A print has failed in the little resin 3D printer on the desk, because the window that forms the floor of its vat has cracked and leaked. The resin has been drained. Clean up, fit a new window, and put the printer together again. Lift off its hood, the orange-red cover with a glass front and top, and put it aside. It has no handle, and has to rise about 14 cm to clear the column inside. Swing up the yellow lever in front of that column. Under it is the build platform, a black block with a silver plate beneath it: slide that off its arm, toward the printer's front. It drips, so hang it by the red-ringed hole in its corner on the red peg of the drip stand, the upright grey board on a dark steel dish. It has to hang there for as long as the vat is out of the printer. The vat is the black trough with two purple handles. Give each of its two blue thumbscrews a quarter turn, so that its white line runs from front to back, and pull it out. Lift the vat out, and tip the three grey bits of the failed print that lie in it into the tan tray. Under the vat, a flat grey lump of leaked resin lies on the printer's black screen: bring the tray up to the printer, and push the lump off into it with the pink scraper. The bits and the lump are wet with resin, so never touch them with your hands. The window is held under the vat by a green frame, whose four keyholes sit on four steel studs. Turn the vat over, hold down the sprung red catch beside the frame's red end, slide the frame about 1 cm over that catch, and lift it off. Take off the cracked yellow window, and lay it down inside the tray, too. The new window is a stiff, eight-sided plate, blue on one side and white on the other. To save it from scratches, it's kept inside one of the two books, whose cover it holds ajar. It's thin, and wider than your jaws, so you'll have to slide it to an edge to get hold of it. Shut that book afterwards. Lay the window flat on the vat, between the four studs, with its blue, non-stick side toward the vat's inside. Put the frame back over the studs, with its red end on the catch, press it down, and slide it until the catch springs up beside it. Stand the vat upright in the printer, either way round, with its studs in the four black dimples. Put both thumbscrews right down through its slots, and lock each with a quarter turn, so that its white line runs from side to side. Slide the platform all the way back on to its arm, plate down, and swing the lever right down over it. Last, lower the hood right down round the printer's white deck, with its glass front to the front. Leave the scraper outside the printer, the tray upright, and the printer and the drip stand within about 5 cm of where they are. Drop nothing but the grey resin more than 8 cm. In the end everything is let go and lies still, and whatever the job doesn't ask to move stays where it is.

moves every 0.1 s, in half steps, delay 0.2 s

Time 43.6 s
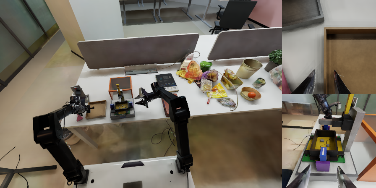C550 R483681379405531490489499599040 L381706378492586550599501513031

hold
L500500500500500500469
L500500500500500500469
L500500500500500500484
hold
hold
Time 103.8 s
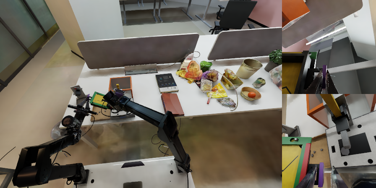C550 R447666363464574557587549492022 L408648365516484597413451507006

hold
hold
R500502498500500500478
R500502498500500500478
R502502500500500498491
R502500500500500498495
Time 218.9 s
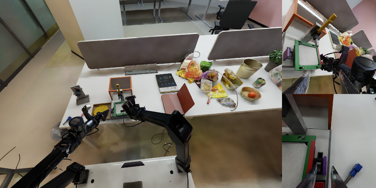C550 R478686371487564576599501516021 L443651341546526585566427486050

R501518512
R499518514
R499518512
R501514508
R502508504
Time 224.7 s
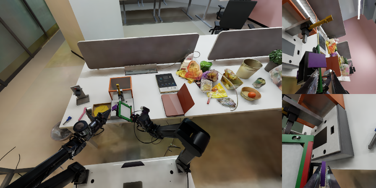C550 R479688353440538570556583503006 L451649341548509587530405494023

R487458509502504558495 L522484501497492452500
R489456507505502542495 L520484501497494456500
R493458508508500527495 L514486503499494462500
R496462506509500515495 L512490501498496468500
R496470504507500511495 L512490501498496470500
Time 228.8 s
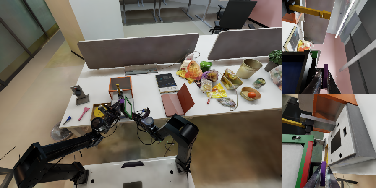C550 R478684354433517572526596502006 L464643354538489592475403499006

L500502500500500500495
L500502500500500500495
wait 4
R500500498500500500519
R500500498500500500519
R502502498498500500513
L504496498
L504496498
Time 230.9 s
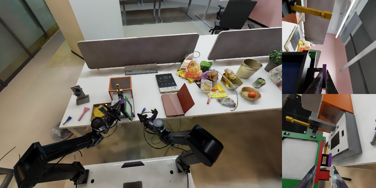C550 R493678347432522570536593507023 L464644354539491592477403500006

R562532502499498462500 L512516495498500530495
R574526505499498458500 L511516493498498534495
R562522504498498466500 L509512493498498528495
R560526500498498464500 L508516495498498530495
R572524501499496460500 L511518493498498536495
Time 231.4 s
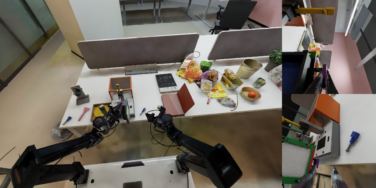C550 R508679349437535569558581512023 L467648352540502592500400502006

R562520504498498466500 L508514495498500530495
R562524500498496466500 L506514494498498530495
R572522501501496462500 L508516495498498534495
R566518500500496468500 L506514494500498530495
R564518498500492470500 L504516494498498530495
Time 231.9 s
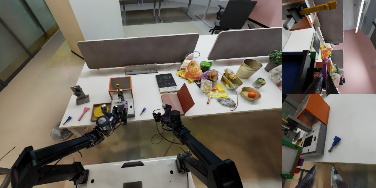C550 R522679350445547569575564517023 L470651350538513591523403504006

R572518497500490468500 L506516494498498532495
R574516499502490468500 L508518495498500532495
R574516497504488472500 L506520494498498532495
R576516495504484476500 L504522494498498532495
R578512495506482476500 L506520494498498532495
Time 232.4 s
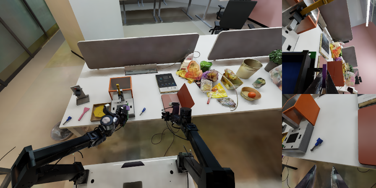C550 R538679351451553569585546525023 L472654349535521591543410505006

R551512493501486484500 L502516496498498524495
R549512491501486486500 L500514496496498524495
R563512494503482486500 L502516496496496528495
R574512495505480484500 L504520496498496532495
R547512491503484490500 L500520496498498526495
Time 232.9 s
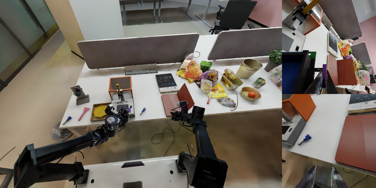C550 R555678352451555567587532537023 L474656348531529591558419506006

R545510489503484490500 L496518498498498526495
R559506492503482490500 L500518500498498530495
R571506491505480488500 L502522498498496534495
R543508487503484492500 L498518498498496526495
R541508487503482492500 L496520500498496528495
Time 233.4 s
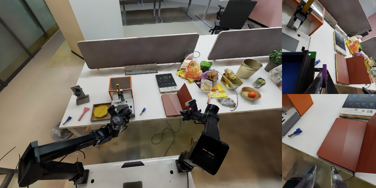C550 R571678354449556565584519550023 L476660347525535590572431507006

R555504492505480492500 L496520504498496530495
R567506490505480490500 L498526502498498534495
R539506487502484496500 L494520502498498528495
R537504486502484496500 L494522504498496528495
R551500489502482494500 L496524506500496532495
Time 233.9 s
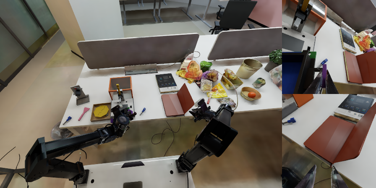C550 R585678354447557563579506561023 L478664347519540590582444508006

R565502490505482492500 L496530506498496536495
R539504487500486498500 L492522503498496528495
R507508484496492504500 L491528509500496534495
R491508485492496505500 L495538518499496546495
R491508485491498507500 L496550524496496554495
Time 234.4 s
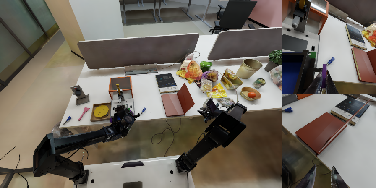C550 R597677355445557561572495570023 L479668349512544589590458509006

R491508487491500507500 L494552526496496554495
R491508487489500507500 L490550537499494552495
R491508487489500507500 L487548549499494552495
R493506489492500505500 L478528563499494538495
R496504494 L473510568500496526495
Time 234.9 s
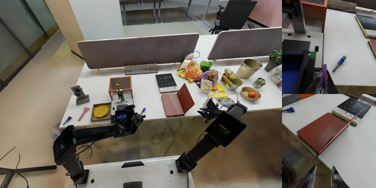C550 R597677354443557559571497570023 L483680357497548588599490509006

R498502496 L473500570503498514495
L482502563501500510495
L487504543499500510495
L490504533499500510495
L488504529499500510495
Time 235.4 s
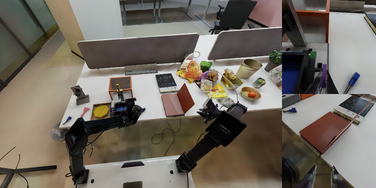C550 R596678353442557558571500571023 L479682373492547588599496511006

L488506527499498508495
L486504523499498508495
L487504517499498508495
L489508509499498508495
L492514505499498508495
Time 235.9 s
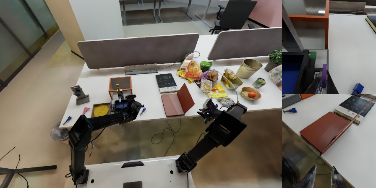C550 R596678353442557558571500571023 L479682379492546588599497510006

L492518503497498508495
L490518503499498508495
L490512501499498508495
L490508499499498508495
L488508497497498508495
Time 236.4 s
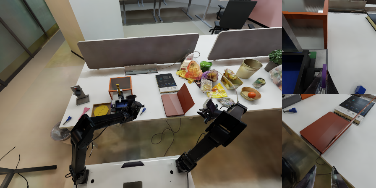C550 R596678353442557558571500570023 L479685381493546588599497510006

L488506497497498508495
L488506497499498508495
L488506497499498508495
L488504497499498508495
L490500499
L492502497
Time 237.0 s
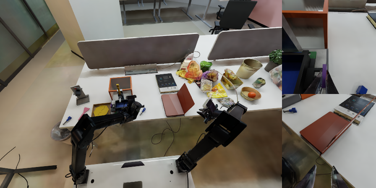C550 R596678353442557558571500570023 L479686380492546588600499510006

L496502498
hold
hold
hold
L500506500
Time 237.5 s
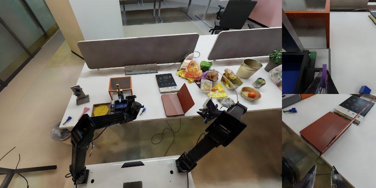C550 R596678353442557558571500570023 L478686380490546588599501511006

L500512500
L500510502
L502510502
L502512502
L502516500
L502516500
L502510502
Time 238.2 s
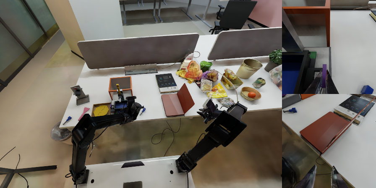C550 R596678353442557558571500570023 L478689380490547588599501511006

L502504502
hold
hold
hold
hold
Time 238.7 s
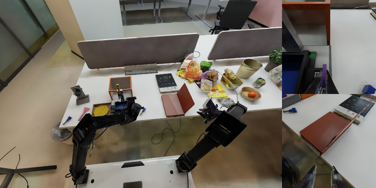C550 R596678353442557558571500570023 L478690380490546588599501511006

R496500530500500500477 L502502500500502498517
R492500560500500500477 L502502500500502498517
R492498568502500500490 L502502500498502498512
R495496570 L505490480
R495494576 L509476460
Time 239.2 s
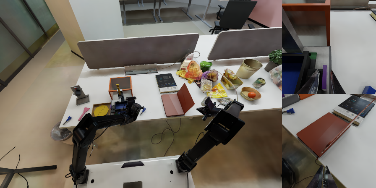C550 R595678361442558557570500571000 L477689381490545589599501511021

R493494572 L509468456
R491492572 L493468459500510498500
R493492576 L473472460500518498500
R493494570 L474470466500522498500
R488494553 L472466470502532496500
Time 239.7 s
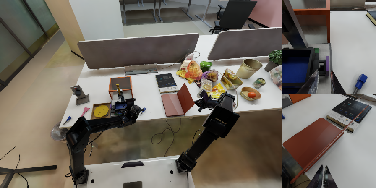C550 R593678377442558557571501571000 L475683371494546589600502506021

R485492541 L462468467502540496500
R460484523 L456470473504544496500
R439480510 L459470479506546496500
R456478505 L481484487504534496500
R452480505506500498500 L483488491504534498500
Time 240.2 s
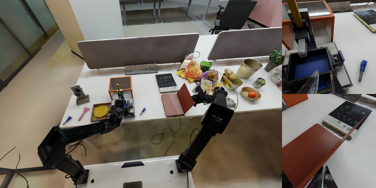C550 R586678384442558557571502570000 L463676365518544588598500480021

R436488500 L473492490502540498500
R444488502 L476490494502532498500
R446494504 L480490495504534496500
R440504502 L472494494504540496500
R448502505 L474494496502532496500
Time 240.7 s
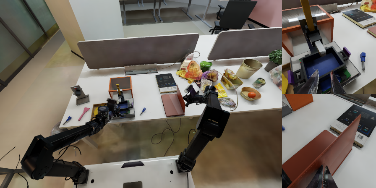C550 R574677383442558557571501570000 L455674364538542583591499459021

R452508505 L480494497504536496500
R448518505506502500500 L472498498502542496500
R454516505 L476500498502534498500
R459522507 L478502497502536498500
R457532507506500498500 L472502496502542496500
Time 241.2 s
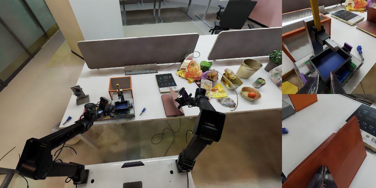C550 R560683381442559556571503571000 L444673366555540574580499440021

R463526508506500498500 L474500496500534496500
R469530508506500498500 L478500493502536496500
R473542510506502498500 L472500494502540496500
R475538508 L474500494500534496500
R483530509506500498500 L479500491500536494500
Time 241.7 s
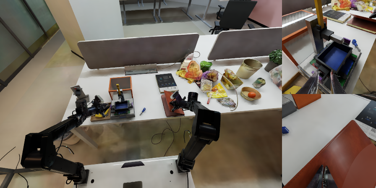C550 R552693381442559557571502571000 L435674368571538560564501423021

R489526511508500499500 L477498490500538494500
R489528509506500498500 L473500490500534494500
R493512510 L491498485500524494500
R497504510506500500500 L497496486499520492500
R499502510 L495492490501520490500
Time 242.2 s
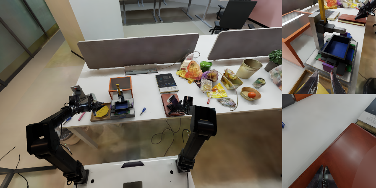C550 R549701381442559557571502571000 L426675369581538545548502412021

R497502508 L491494489499520490500
R497500508 L493494489499518490500
R497500508 L495492490499516490500
R496500506 L497490490499514490500
R496502506 L497490490499514490500
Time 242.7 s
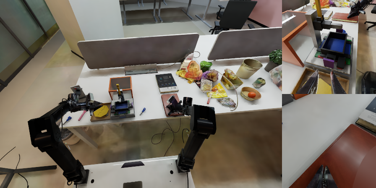C550 R549703381442558557571501570000 L423675370585538536537503407021

R496502506 L501488490499512488500
R498500504 L505488490499506488500
L509486493499504488500
L508486495499502488500
L508486495499502488500
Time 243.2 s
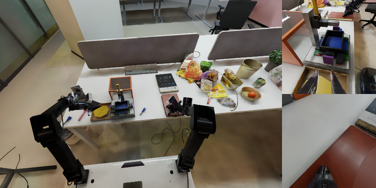C550 R549703381442557558571501571000 L421675369587538531532503405021

L508488495499502488500
L506492494497502492500
L502496496
hold
hold
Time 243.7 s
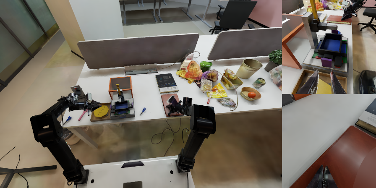C550 R548703382442557558571500571000 L422674369589535529531501405021

hold
hold
hold
hold
R498470500496504498536
R496440500494506498536
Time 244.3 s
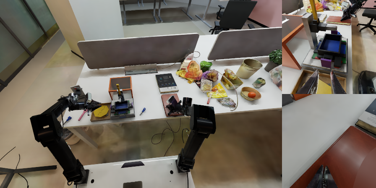C550 R548703382442557558571500571000 L422674369589534529531501405021

R490442501488512499526
R486466499482518501506
R482492495474526502500
R484494497472528500500
R484490501472530500500
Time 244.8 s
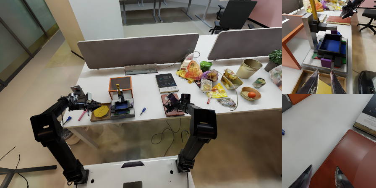C550 R545697381450566556578507562035 L422674369589534529531501405021

R482490501472530500500
R482492499472532500500
R484494497472532500500
R484496497472532500500
R482498497470530500500
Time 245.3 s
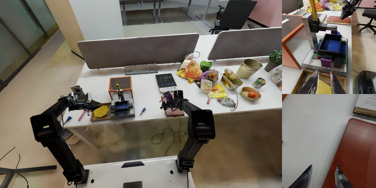C550 R541697381464579549590517539035 L422674369589534529531501405021

R482498497470530500500
R482498495470530500500
R482498495470532500500
R482498493468532500500
R478498493468532500500
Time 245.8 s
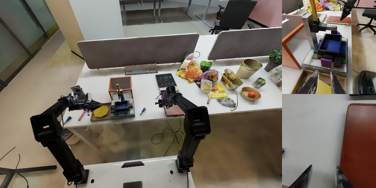C550 R536697380476590536597521513035 L422674369589534529531501405021

R475500490468532500500
R469500490470530500500
R465498490470530500500
R459496489468532500500
R455496487468532500500
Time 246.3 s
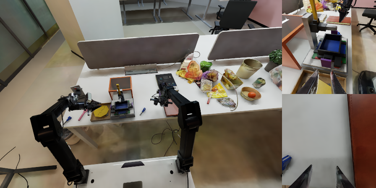C550 R528698379484597518597519485035 L422674369589534529531501405021

R447498484468532498500
R441496484468532498500
R439496484470530498500
R447494482472526500500
R455494483476522500500
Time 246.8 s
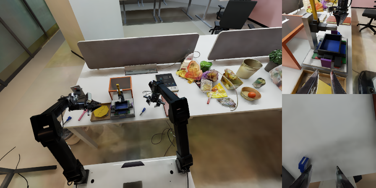C550 R514699378488599498591510460035 L422674369589534529531501405021

R475494486486514501500
R481494489488512501500
R480490495490510501500
R476492492488510501500
R479492489490508501500
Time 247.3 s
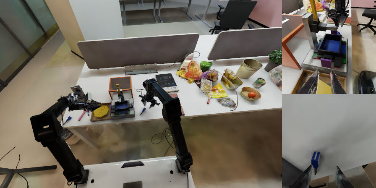C550 R507699377488599488586505449035 L422674369589534529531501405021

R485494491490508501500
R486492493492508501500
R486492493492508501500
R485492491492506501500
R488492493494504502500
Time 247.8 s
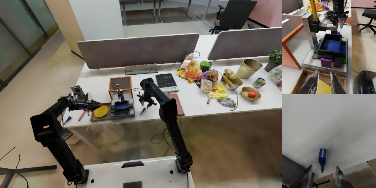C550 R502699376488598484583501444035 L422674369589534529531501405021

R496492494496502502500
R500492496
R500492496
R502492496
R500492496
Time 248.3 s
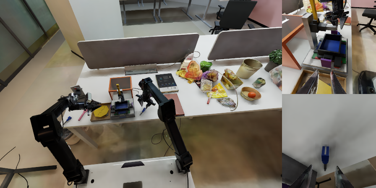C550 R501699376488598482582500443035 L422674369589534529531501405021

R502492498
R502492500
R502492500
R500494500
hold
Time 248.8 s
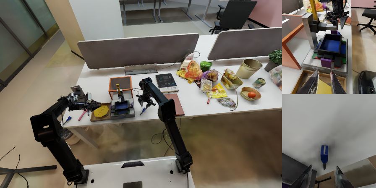C550 R501699375487597481582500442035 L422674369589534529531501405021

hold
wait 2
R502518504
R504530506
R503528508
R501522508
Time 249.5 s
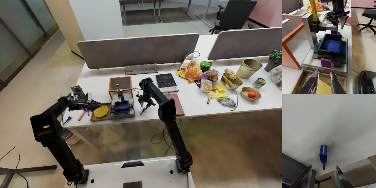C550 R501701375487597480582499442035 L422674369589534529531501405021

R500524504
R500524502
R500514504
R500512504
R500514502
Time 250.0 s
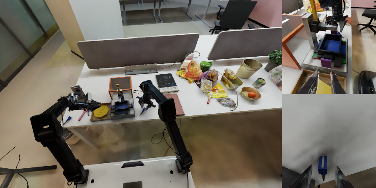C550 R501705376487597481581500442035 L422674369589534529531501405021

R500518502
R500518502
R500514502
R500508502
R502504500
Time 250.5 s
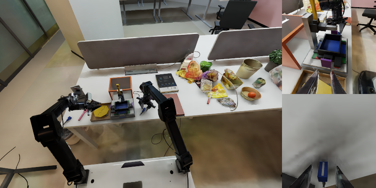C550 R501708376487597481581500442035 L422674369589534529531501405021

hold
hold
hold
hold
R500500502500500500464
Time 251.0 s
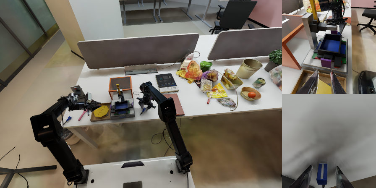C550 R501709376487597481582500442035 L422674369589534529531501405021

R500500502500500500464
R500500500500500500479
R500502498498500500487
R500502500498500500487
R500502500498500500487
